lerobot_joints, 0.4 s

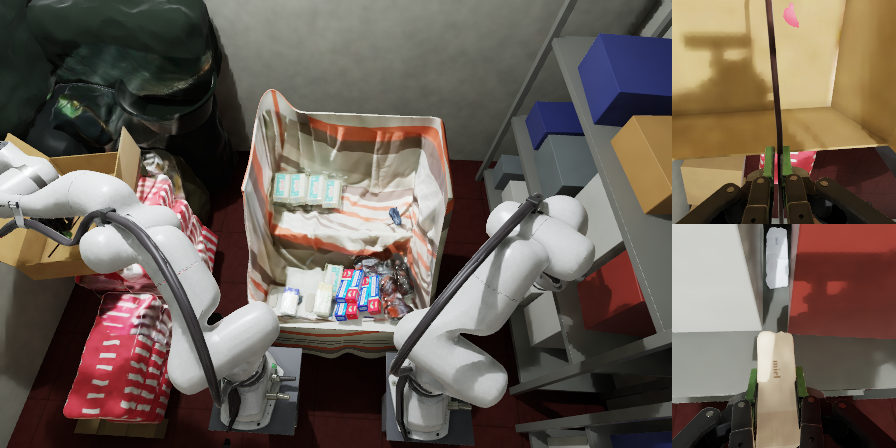R joints -33 50 -19 -103 -99 162 145, 411 -802 -37, 0 -70 -71, -100 -1 1, 33. L joints 39 59 36 -55 -21 99 59, 367 893 144, -21 -4 -98, 16 -99 1, 9. Camera -193 -9 1240, 51 3 -86, 5 -100 0
{"right_j1.pos": -32.6, "right_j2.pos": 50.0, "right_j3.pos": -18.6, "right_j4.pos": -102.8, "right_j5.pos": -99.3, "right_j6.pos": 161.9, "right_j7.pos": 144.7, "right_grip.pos": 36, "left_j1.pos": 38.8, "left_j2.pos": 58.9, "left_j3.pos": 36.1, "left_j4.pos": -55.5, "left_j5.pos": -21.2, "left_j6.pos": 99.3, "left_j7.pos": 59.3, "left_grip.pos": 10}

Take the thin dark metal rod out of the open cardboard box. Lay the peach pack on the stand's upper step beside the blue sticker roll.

{"right_j1.pos": -30.9, "right_j2.pos": 43.4, "right_j3.pos": -18.8, "right_j4.pos": -109.0, "right_j5.pos": -97.7, "right_j6.pos": 161.8, "right_j7.pos": 142.0, "right_grip.pos": 0, "left_j1.pos": 38.5, "left_j2.pos": 56.6, "left_j3.pos": 36.6, "left_j4.pos": -55.1, "left_j5.pos": -20.7, "left_j6.pos": 96.6, "left_j7.pos": 59.3, "left_grip.pos": 0}
